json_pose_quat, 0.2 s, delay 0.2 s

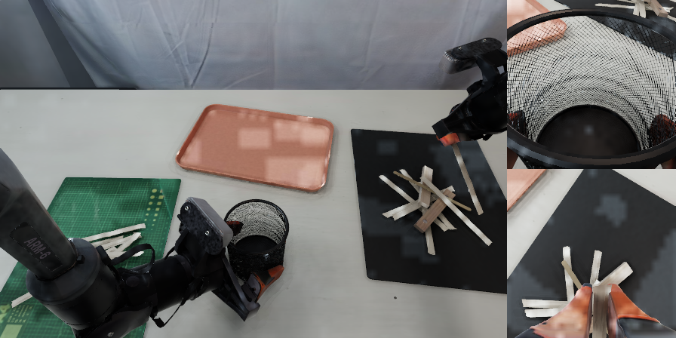R 402 -314 133, 40 19 -90, 42 -91 -1, 6. L 256 -7 36, 56 -72 -42, -79 -61 0, 86. Camera -12 -14 483, 70 1 -72, 0 -100 -1
{"right": {"position": [0.402, -0.314, 0.133], "rotation": [0.052, -0.951, -0.206, -0.223], "gripper": 0.006}, "left": {"position": [0.256, -0.007, 0.036], "rotation": [0.237, 0.756, -0.369, 0.485], "gripper": 0.086}}

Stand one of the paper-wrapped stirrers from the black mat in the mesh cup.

{"right": {"position": [0.403, -0.315, 0.138], "rotation": [0.053, -0.951, -0.199, -0.231], "gripper": 0.000}, "left": {"position": [0.255, -0.006, 0.034], "rotation": [0.235, 0.757, -0.374, 0.482], "gripper": 0.079}}
